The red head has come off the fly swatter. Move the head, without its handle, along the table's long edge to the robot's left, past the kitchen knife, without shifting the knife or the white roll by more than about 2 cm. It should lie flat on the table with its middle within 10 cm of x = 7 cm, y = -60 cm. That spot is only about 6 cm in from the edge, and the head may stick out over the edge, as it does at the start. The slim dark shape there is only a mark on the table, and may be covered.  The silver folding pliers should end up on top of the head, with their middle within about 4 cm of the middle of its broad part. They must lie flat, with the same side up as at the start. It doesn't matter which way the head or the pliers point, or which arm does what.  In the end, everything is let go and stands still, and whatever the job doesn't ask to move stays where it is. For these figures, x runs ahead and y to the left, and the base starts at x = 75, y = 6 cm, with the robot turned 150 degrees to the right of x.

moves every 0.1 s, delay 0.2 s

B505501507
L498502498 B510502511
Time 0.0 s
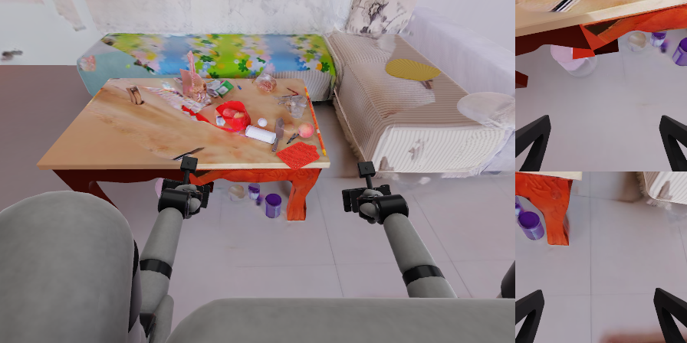C546 R580663378513569571598481501089e568606263 L441661381489569572598520496089e450605265

L498503498 B515503515
L499502498 B518504517
L499501498 B519504517
L499502498 B519505517
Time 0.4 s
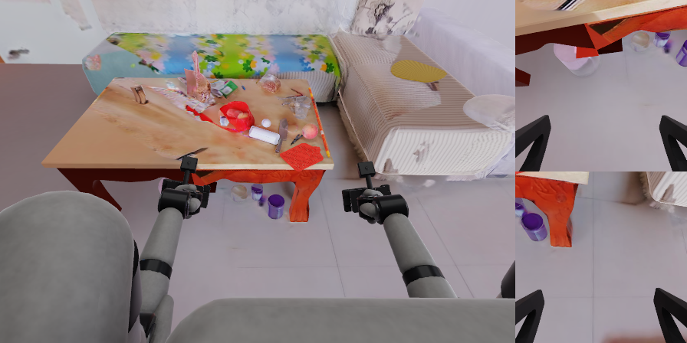C546 R580663378513569571598481501089e568606263 L441661381489569572598520496089e450605265

L499502499 B519505517
L499502499 B519505517
L499501498 B519505517
B519504517
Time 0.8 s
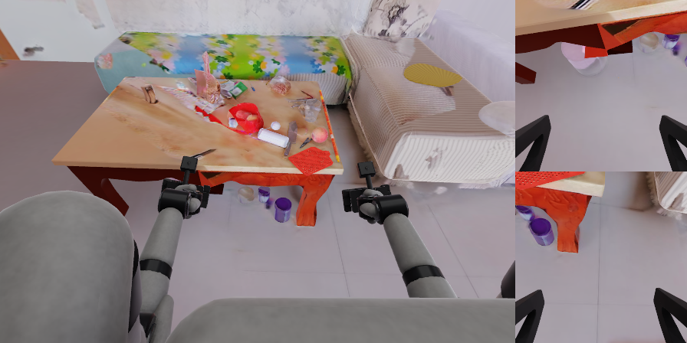C546 R580663378513569571598481501089e569606263 L441661381489569572598520496089e450605265

L499502498 B519504517
L499502499 B519504517
L499501499 B519505517
L499501499 B519505517
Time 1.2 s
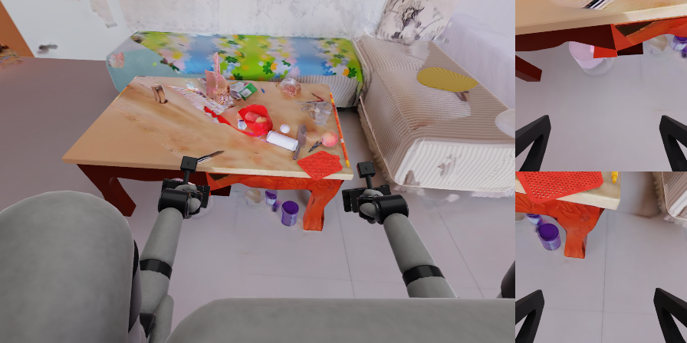C546 R580663378513569571598481501089e568606263 L441661381489569572598520496089e450605265

L499502498 B519505517
L499502498 B519505518
L499502498 B519504518
L499502498 B520504517
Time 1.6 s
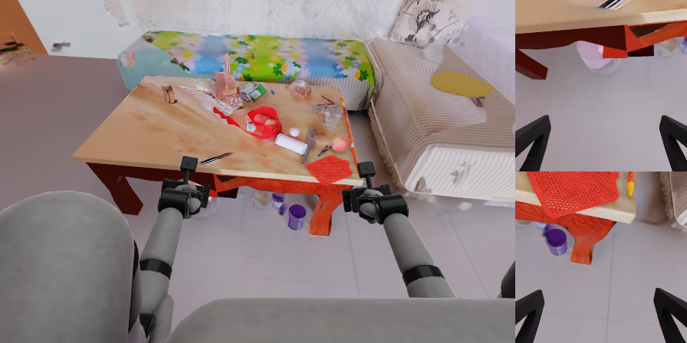C546 R580663378513569571598481501089e569606263 L441661381489569572598520496089e450605265

L499501499 B520504517
L499501499 B520505517
B519505517
B519505517
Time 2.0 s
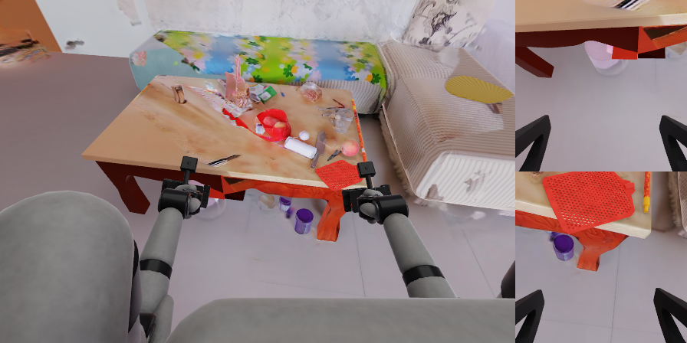C546 R580663378513569571598481501089e568606263 L441661381489569572598520496089e450605265

B519505517
B519504517
B519504517
B519504517
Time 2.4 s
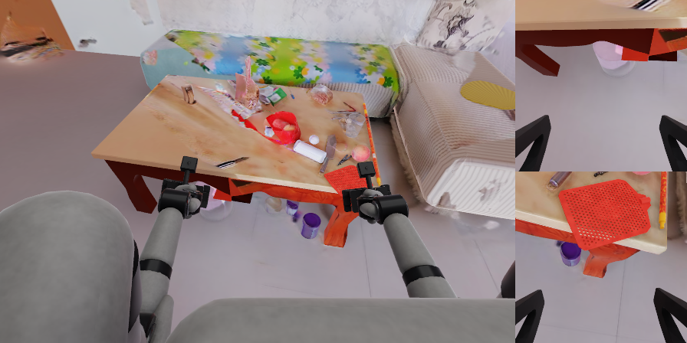C546 R580663378513569571598481501089e569606263 L441661381489569572598520496089e450605265

B519504517
B519505517
B519505517
B520505517
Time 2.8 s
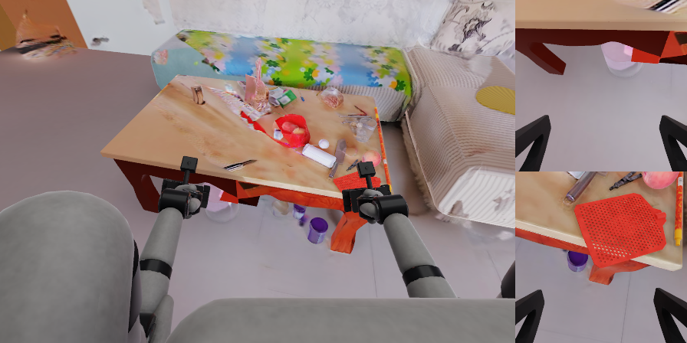C546 R580663378513569571598481501089e568606263 L441661381489569572598520496089e450605265

B520504517
B520504517
B519504518
B519504518
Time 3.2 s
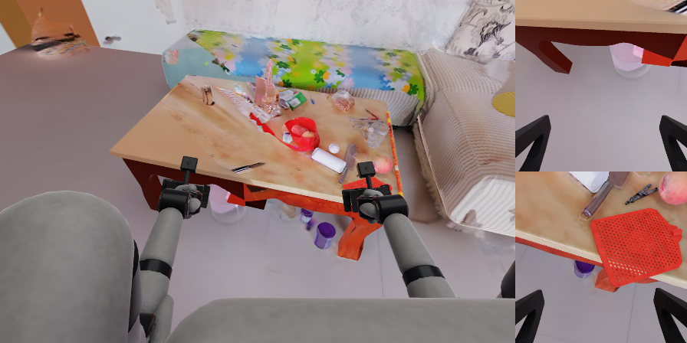C546 R580663378513569571598481501089e568606263 L441661381489569572598520496089e450605265

B519504517
B519504517
B519505517
B519505517
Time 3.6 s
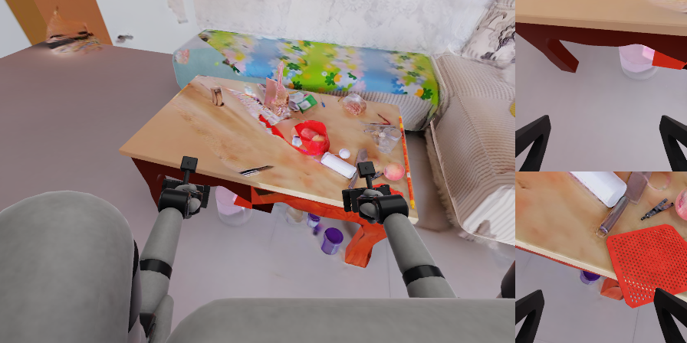C546 R580663378513569571598481501089e568606263 L441661381489569572598520496089e450605265

B519505517
B520504517
B520504517
B520504517
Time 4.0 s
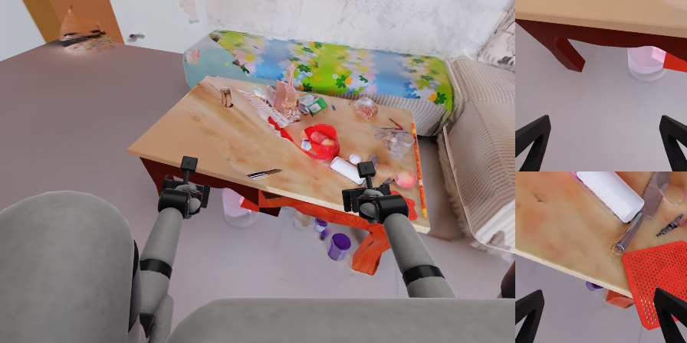C546 R580663378513569571598481501089e569606263 L441661381489569572598520496089e450605265

B519504517
B519504517
B519504517
B519504518
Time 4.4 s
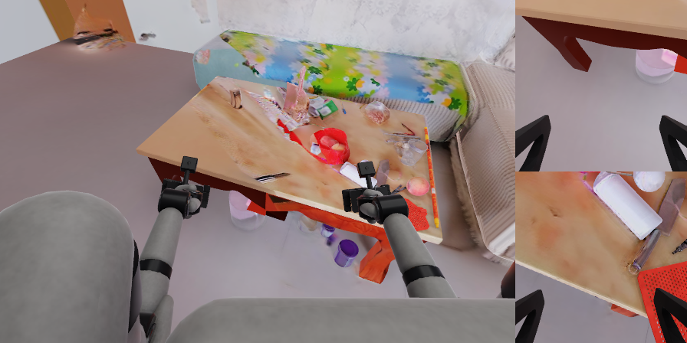C546 R580663378513569571598481501089e568606263 L441661381489569572598520496089e450605265

B520504518
B520504517
B520504517
B519504517
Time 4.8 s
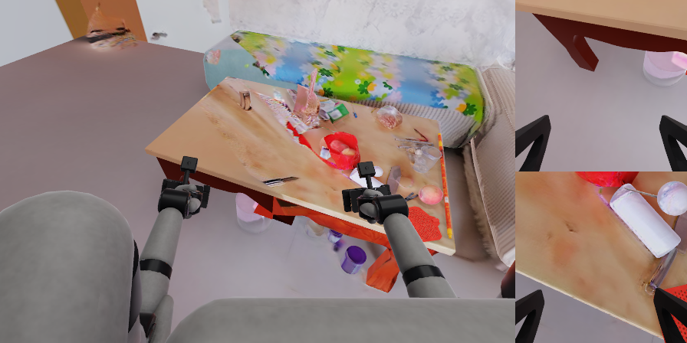C546 R580663378513569571598481501089e569606263 L441661381489569572598520496089e450605265

B519504517
B519504517
B519504517
B515503512
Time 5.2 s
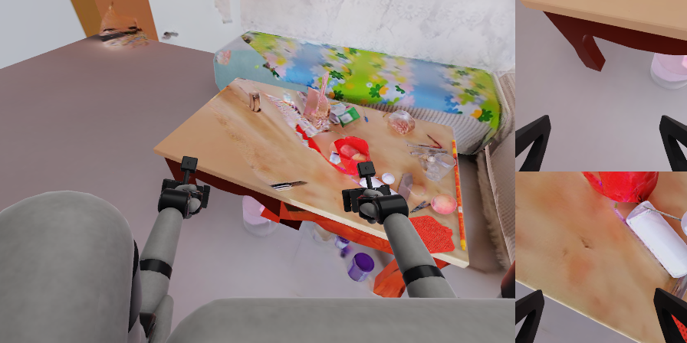C546 R580663378513569571598481501089e569606263 L441661381489569572598520496089e450605265

B510502507
B505501503
hold
hold
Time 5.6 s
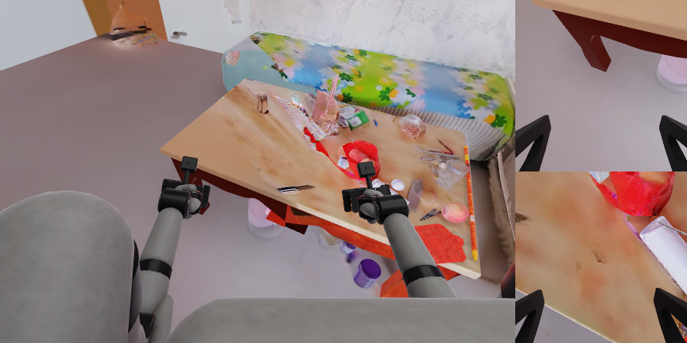C546 R580663378513569571598481501089e569606263 L441661381489569572598520496089e450605265

hold
R502501497501501502500
R504502494502502504500
R508503488505505509493
R509506483508506513493
R511509478508507515492
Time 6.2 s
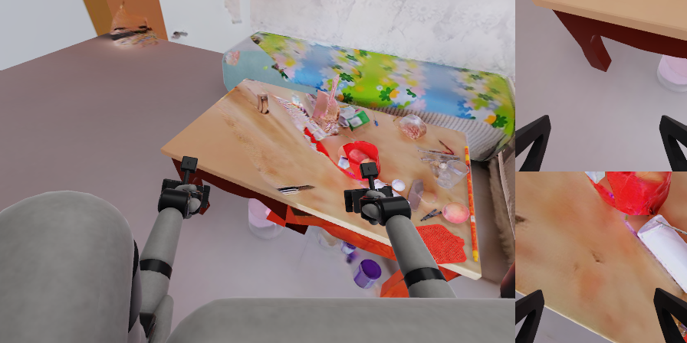C546 R582663377513568573599484498088e568607261 L441661381489569572598520496089e450605265

R508510476508507516500
R508507478509507516494
R509506479509507516500
R510507478509507516494
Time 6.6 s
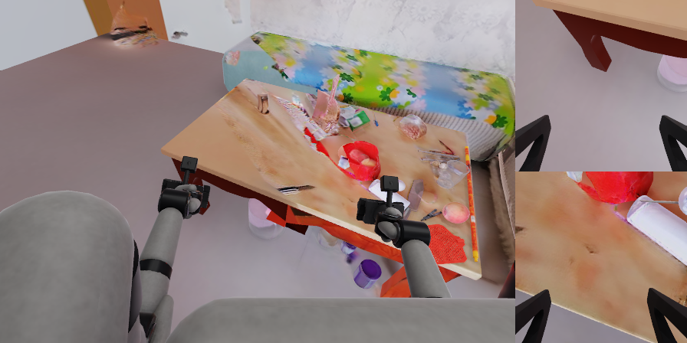C546 R588665369508561579599505486078e566610251 L441661381489569572598520496089e450605265

R510506479510507516500
R510506478509507516494
R510506479509507516500
R511506479509508515495
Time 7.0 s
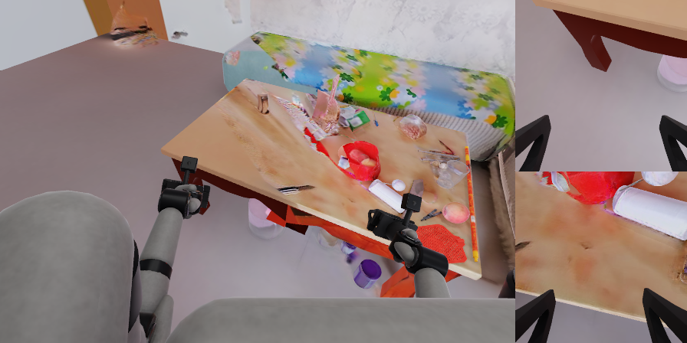C546 R593667360504551586593529479070e561612243 L441661381489569572598520496089e450605265

R511506479510508515500
R511508477509508516494
R512509476508508516500
R512508479509508516500
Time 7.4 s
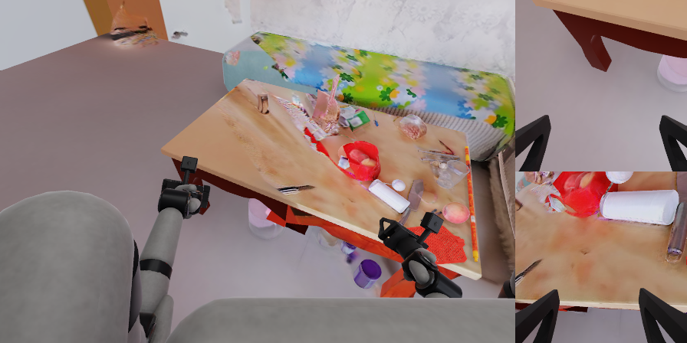C546 R598668353504539592582551475063e557613239 L441661381489569572598520496089e450605265

R513508480510508516500
R514510480509508515500
R515511481509508515500
R515510483509508515495
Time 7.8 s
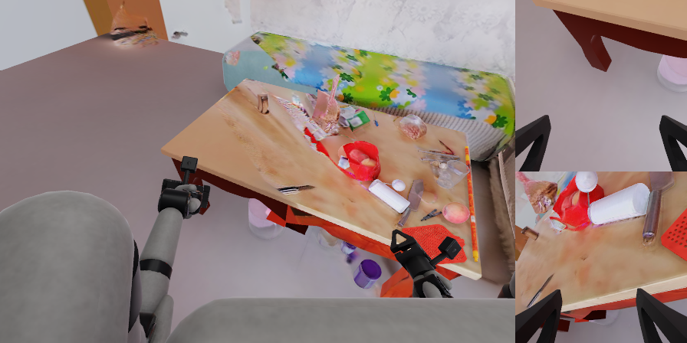C546 R604671344506528596566571475060e553614237 L441661381489569572598520496089e450605265

R515510484509508515495
R515506488511507515495
R515507489511507515500
R516508487509508515500
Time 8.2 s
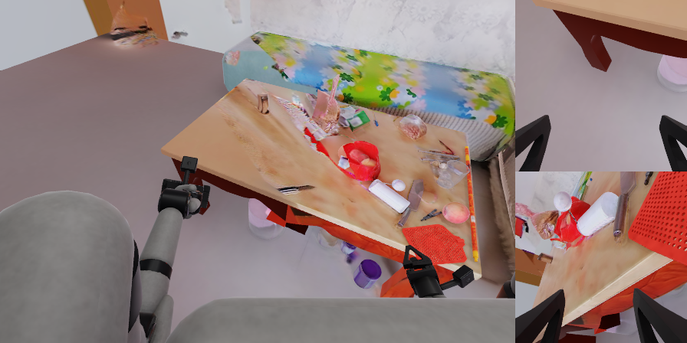C546 R610677335513518597546586478055e553613238 L441661381489569572598520496089e450605265

R517507487509508515500
R518506488510507514500
R516505489508506512500
R513502493506504508500
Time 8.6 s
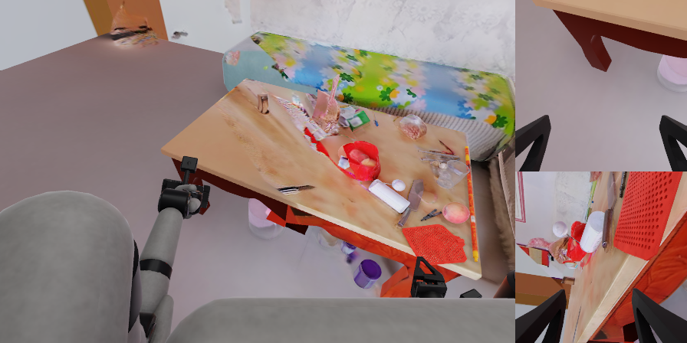C546 R616681329521509597523596486053e556613242 L441661381489569572598520496089e450605265

R511500495506504506495
R510500496505503506495
R509501495504503505500
R509500496504503504500
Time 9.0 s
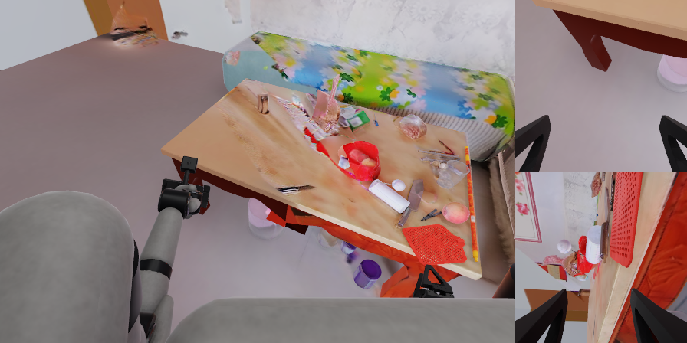C546 R620684325526504597510599493050e561612246 L441661381489569572598520496089e450605265

R509500497504503504500
R506498499502501502500
R506498499502501502500
R505500498503502503500
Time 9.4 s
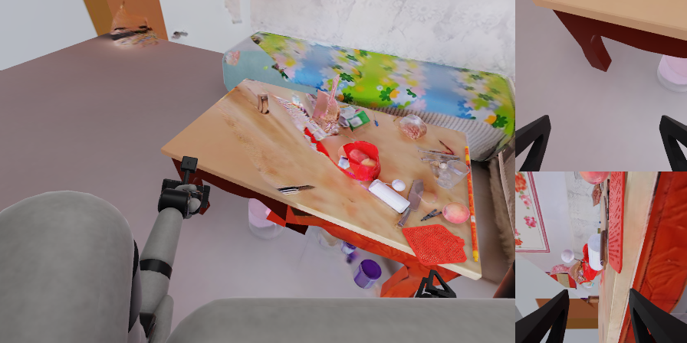C546 R622685323529502596503600497048e565610249 L441661381489569572598520496089e450605265

R506500497502502503500
R503498501
R502498502
R502498502
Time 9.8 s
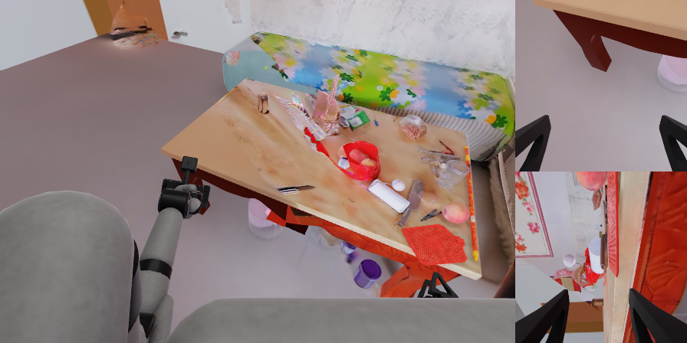C546 R623686322531502595499600499048e567610250 L441661381489569572598520496089e450605265

R503497502
R503498501
R502499500
R503498501
R502498501
R502498501
hold
R503505508
R504511516
R512505526501500498481
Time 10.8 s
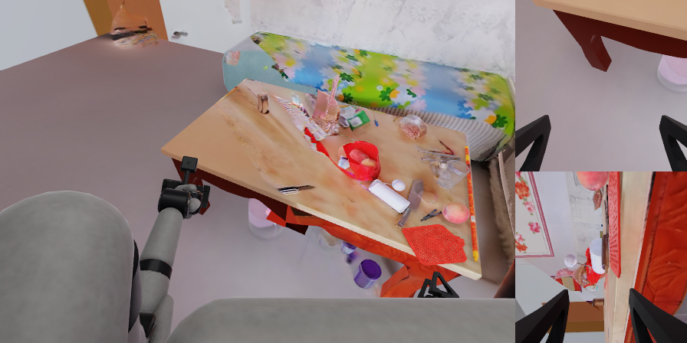C546 R623686322531502595498600499048e568609251 L441661381489569572598520496089e450605265

R517502527503501497481
R511508521501501498491 L499507499
R507510515 L498508498
R505507509 L498505499
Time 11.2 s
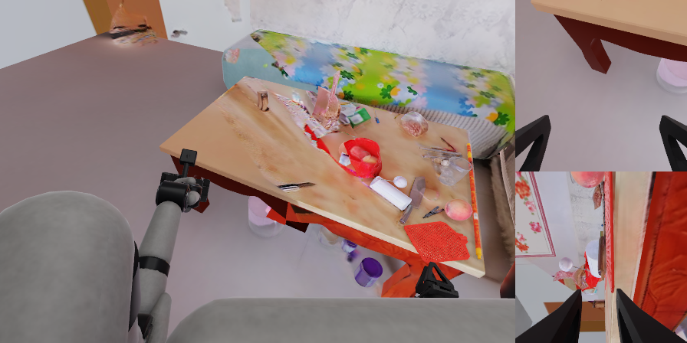C546 R625683331530500595499600501028e574605259 L442654382489568572598521496089e449604265

R505503509 L498504499
R505500509 L498502499
R506501508 L498502499
R506503507 L498502499
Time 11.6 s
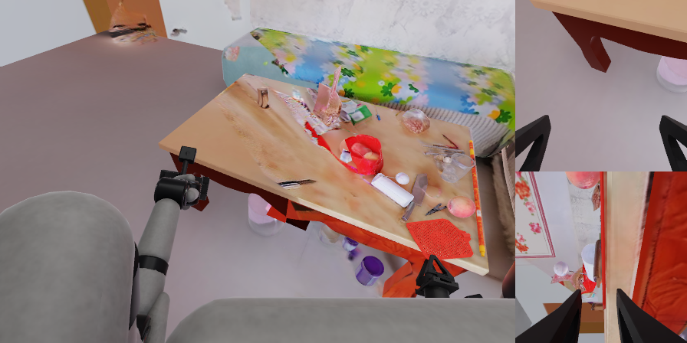C546 R626681335531499595499600501028e575604262 L442652382489568572598521496089e449605265

R506503507 L498502499
R505502507 L499502499
R505502505 L498502499
R505502502 L498502499
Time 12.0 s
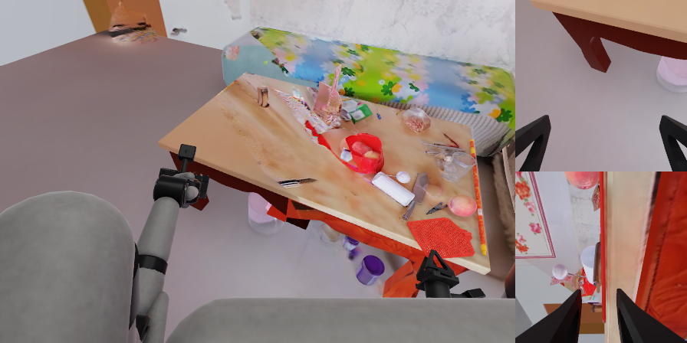C546 R627680338530499595499600501028e576603263 L442650382489568572598521496089e449604265

R503502501 L498502499
R503502499 L498501499
R503502499 L498501499
R503502499 L498502499
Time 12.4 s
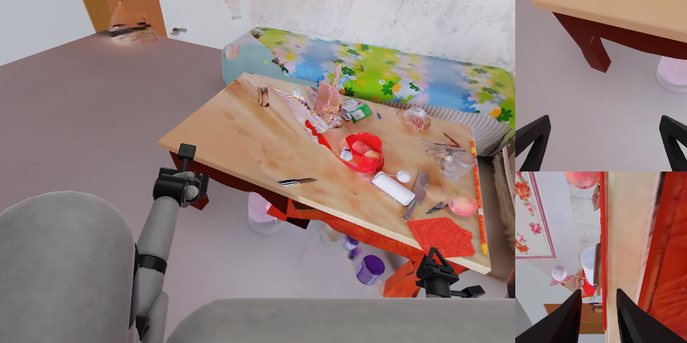C546 R628679339531499595499600501028e577602263 L442649382489568572598521496089e449605265

R503502499 L498501499
R503502499 L498501499
R503502498 L498501499
R503502498e497501503 L498501499
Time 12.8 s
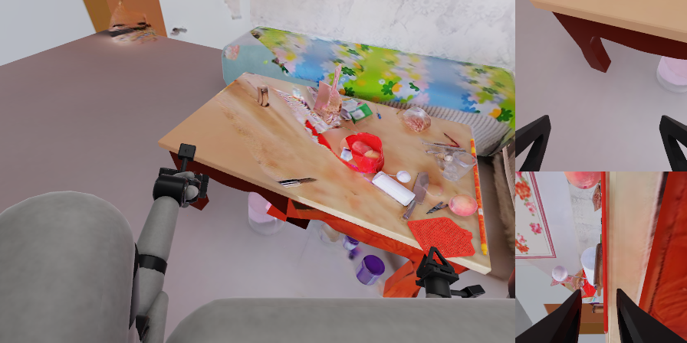C546 R628679339531499595499600502028e578602263 L442649382489568572598521496089e448605265

R502502498e497501503 L498501499
R502501499e496502502 L499502499
R501502499
hold
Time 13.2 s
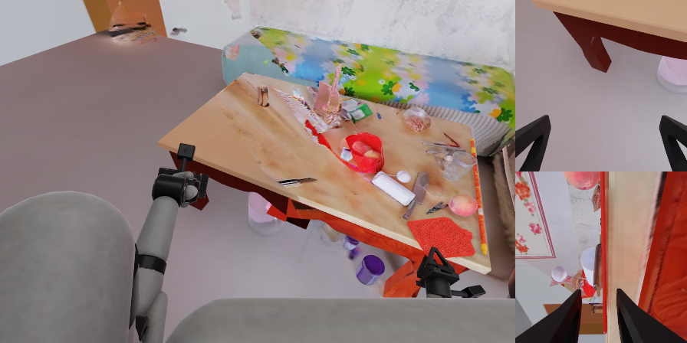C546 R628679339531499595499600501028e578602263 L441649381489568572598521496089e448604265

R499502500
R499502500
R498502501
R498503500
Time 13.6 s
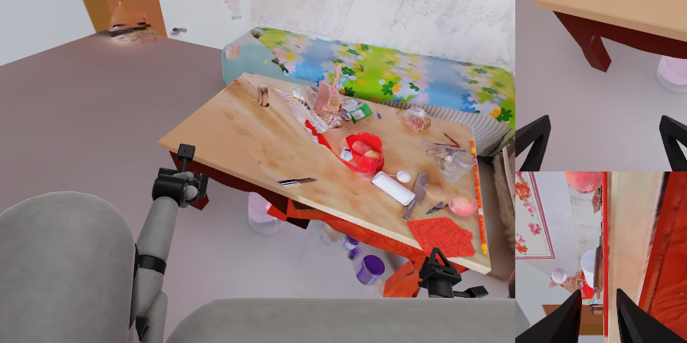C546 R629679338531499595500600501028e578602263 L441649381489568572598520496089e448605264

R498504500500500501481
R499505500500500501481
R501504500499500500482
R503503499499500499493
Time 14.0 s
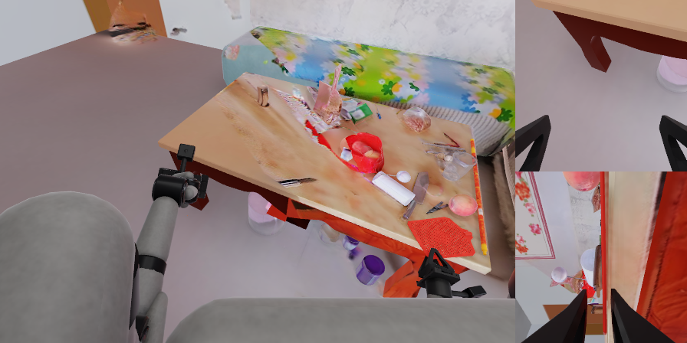C546 R628679339531499595499600501013e578602263 L442649381489569572598520496089e448605264

R502502499499500500495 L499502500
R500502500500500500495
R500502500500500500495
R500498499501500499495
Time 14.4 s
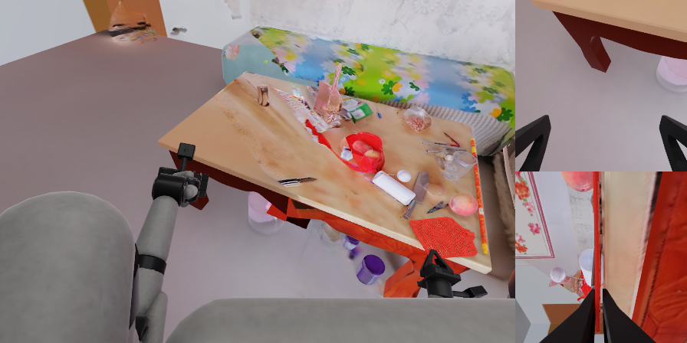C546 R629679338531499595499600501006e578602263 L442649381489568572598520496089e448605264

R503493499503501499495
R504483499506501498495
R503476498509500497495e477520470
R487486499506498498495
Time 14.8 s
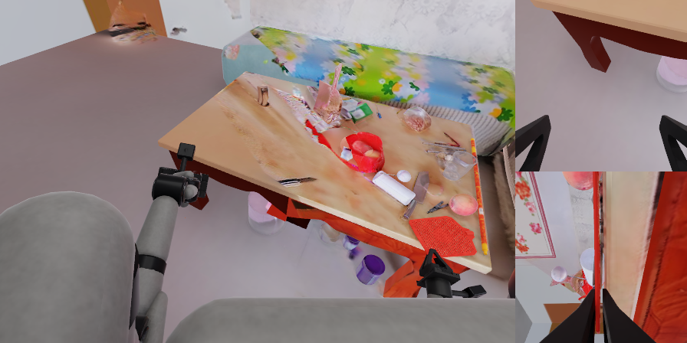C546 R629677339531496595500600504006e577603262 L442649381489568572598520496089e448605264

R475497503503498500495
R468501510501497501495
R467502515500496500495
R467503515499496500495
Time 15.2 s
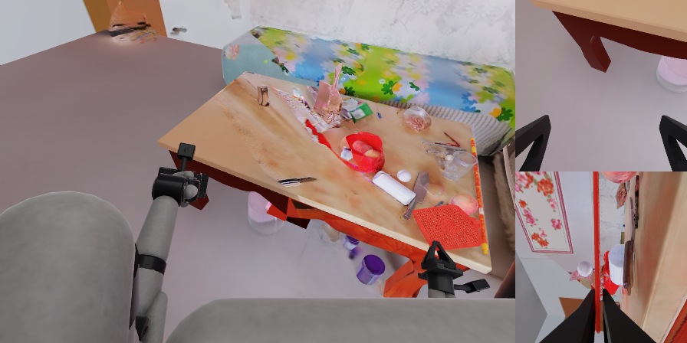C546 R625669341529486595503599513006e568609254 L442649381489568572598520496089e448605264

R466503517499496500495
R466505515499496500495
R466505515499496500495
R480503509
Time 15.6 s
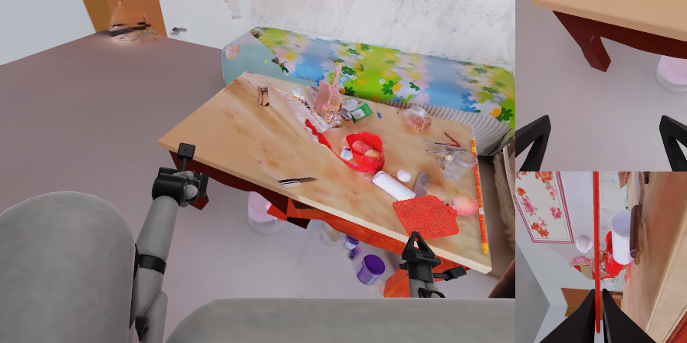C546 R612668348523486596503599514006e562611253 L442649381489569572598520496089e448605264

R480503510499498500495
R474503513498497500495
R466502517499496500495
R477503511
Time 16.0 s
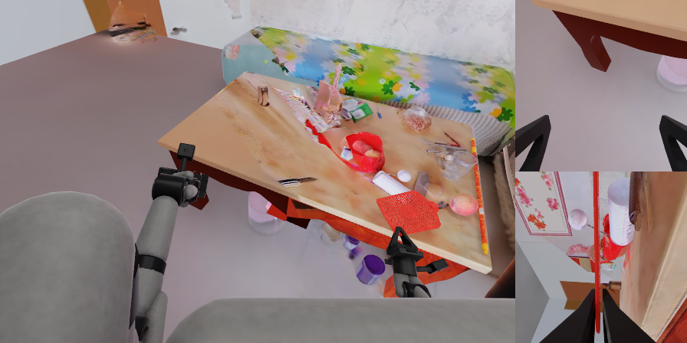C546 R603669353519487597502599513006e558611253 L442649381489569572598520496089e448605264

R480503510499498500495
R476502513499498499495
R466503518499496500495
R476501513
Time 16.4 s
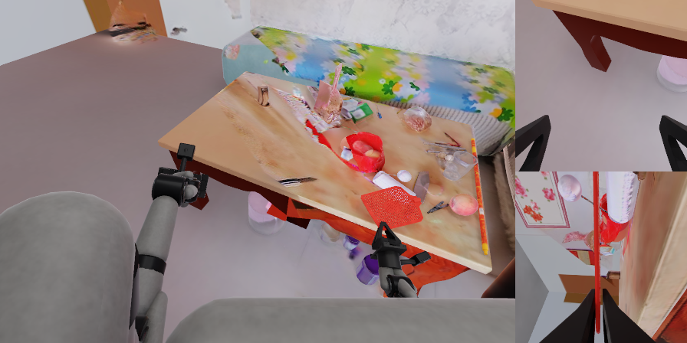C546 R592670358515488598501599512006e555611255 L442649381489569572598520496089e448605264

R481499513500498500495
R476502514499498499495
R466502519499496500495
R466505520498496501495
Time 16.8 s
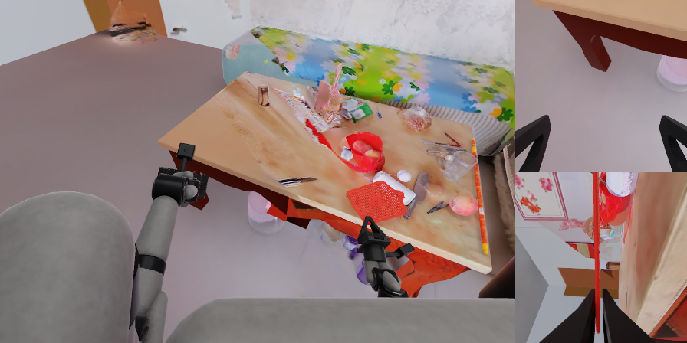C546 R582670363510489599501599511006e552611257 L442649381489569572598520496089e448605264

R475507516497498500495
R481507512
R488504508499499500495
R491505506498499500495
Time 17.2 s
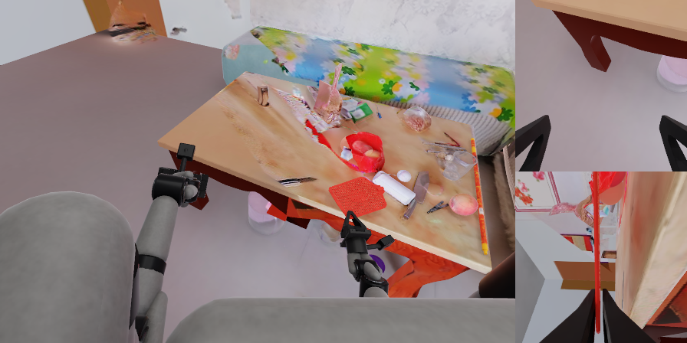C546 R571672369506492599500600508006e550610262 L442649381489569572598520496089e448605264

R493507506497500500495
R492508506497500500495
R492507505
R494506505498500499495
